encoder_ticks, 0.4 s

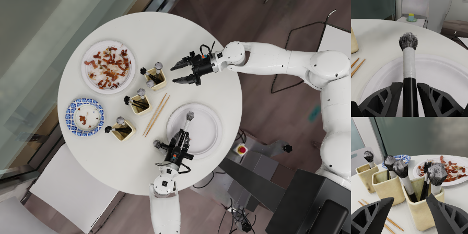R joints -40 -27 16 -76 78 -2 27, 579 -231 159, 70 64 -31, 61 -77 -21, 41. L joints 13 -52 30 -84 -70 -14 -25, 418 -39 84, 12 -88 -46, -99 -15 3, 17. Camera 457 -30 1112, 3 -5 -100, -87 -49 0
1593,1741,2231,1182,2939,2023,2359,41,2193,1457,2394,1096,1247,1888,1763,17

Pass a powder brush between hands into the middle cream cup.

1594,1754,2280,1151,2990,2165,2452,42,2255,1497,2350,1077,1164,1807,1820,0
